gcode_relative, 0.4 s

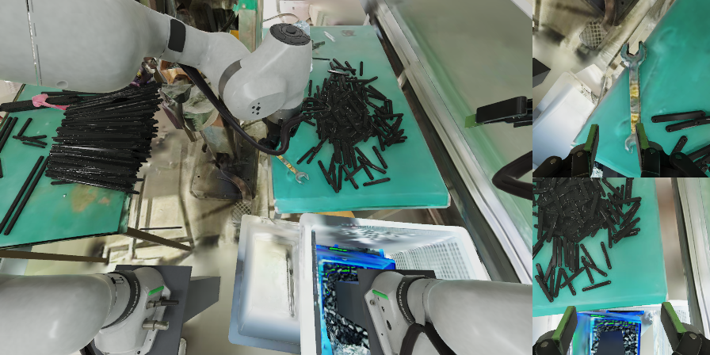R 346 -447 375, 45 -3 -89, 0 -100 3, 91. L 419 -28 159, 1 1 -100, 64 -76 0, 45. Camera 67 6 690, 43 0 -90, 1 -100 0

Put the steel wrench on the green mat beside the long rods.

T2 G91 G1 X1.0 Y-7.3 Z-24.4 A0.1 B0.0 C-0.1 S44.5
